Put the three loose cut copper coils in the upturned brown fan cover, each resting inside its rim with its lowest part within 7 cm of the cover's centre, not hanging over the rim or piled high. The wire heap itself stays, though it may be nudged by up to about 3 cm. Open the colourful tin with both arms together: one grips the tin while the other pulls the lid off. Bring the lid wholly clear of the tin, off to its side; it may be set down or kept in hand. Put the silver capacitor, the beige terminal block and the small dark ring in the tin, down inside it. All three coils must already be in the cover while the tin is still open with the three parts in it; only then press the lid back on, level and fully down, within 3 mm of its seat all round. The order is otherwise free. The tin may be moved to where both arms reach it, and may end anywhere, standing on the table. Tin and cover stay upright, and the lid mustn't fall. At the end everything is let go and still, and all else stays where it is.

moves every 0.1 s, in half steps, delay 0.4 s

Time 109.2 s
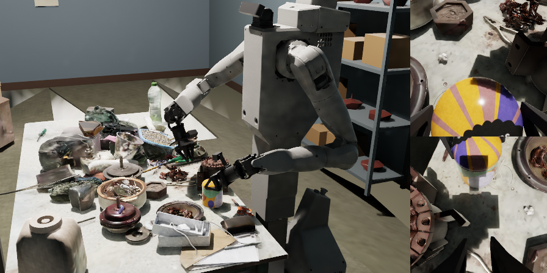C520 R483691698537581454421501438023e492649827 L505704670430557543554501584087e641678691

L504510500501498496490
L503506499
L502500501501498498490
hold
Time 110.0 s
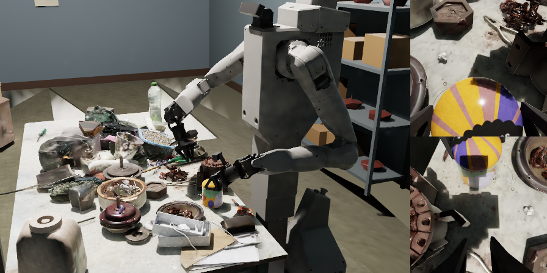C520 R483691698537581454422501438023e492649827 L505704670431558543553500585087e641678691

hold
L502502501500500500514
hold
hold
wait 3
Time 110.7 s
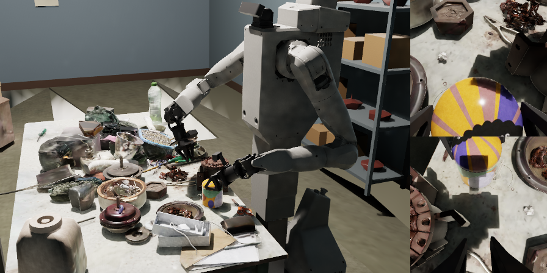C520 R483691698537581454422501438023e492649827 L505704671431558543553500585087e641678692

hold
L507476494
L515452488
L531436479
L541432477
L555438467
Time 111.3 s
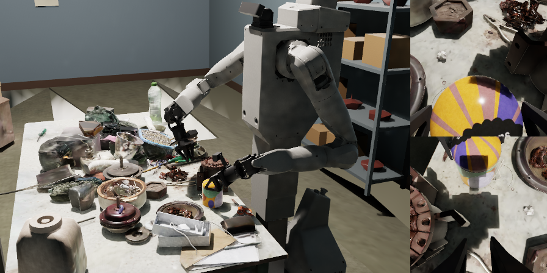C520 R483691698537581454422501438023e492649827 L505704670431558543553500585089e642678692

L564440464
L540464478
L514490497
L499500508
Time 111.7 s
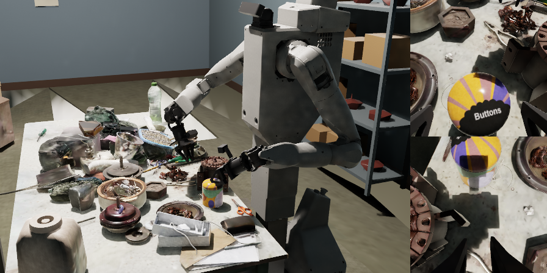C520 R483691698537581454422501438023e492649827 L511693666431558543552500585089e646676690

L497496503
L497498503
L497498503
hold
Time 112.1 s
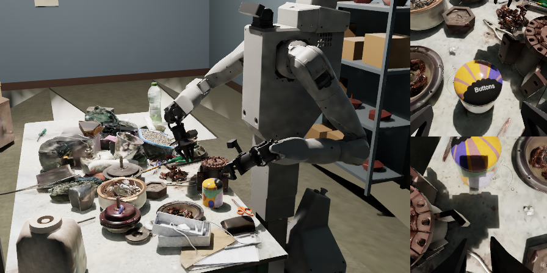C520 R483691698537581454422501438023e492649827 L519687662431559542552500585089e651674688

hold
hold
hold
hold
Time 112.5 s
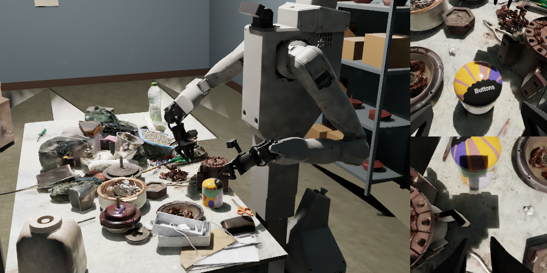C520 R483691698537581454422501438023e492649827 L519687662431559542552500585089e651674688

hold
hold
hold
hold
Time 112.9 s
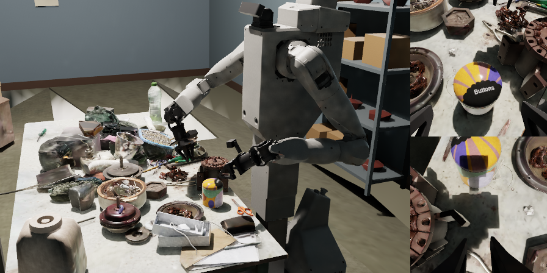C520 R483691698537581454422501438023e492649827 L519687662431558543553500585089e651674688

hold
hold
hold
hold
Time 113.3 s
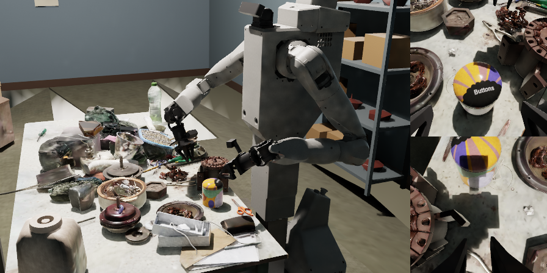C520 R483691698537581454422501438023e492649827 L519687662431558543553500585089e651674688

done
